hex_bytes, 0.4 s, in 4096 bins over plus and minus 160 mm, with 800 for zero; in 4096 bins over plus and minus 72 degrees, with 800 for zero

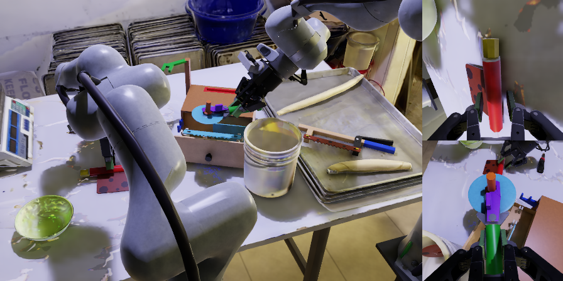R 65 775 1074, -71 67 -22, -33 -4 94, 25. L -325 940 1008, 8 79 -60, -9 61 79, 42. Camera 966, -1 64 77, 100 1 0

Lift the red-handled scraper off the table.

800800800800800800FEE7FE80382F800800800864
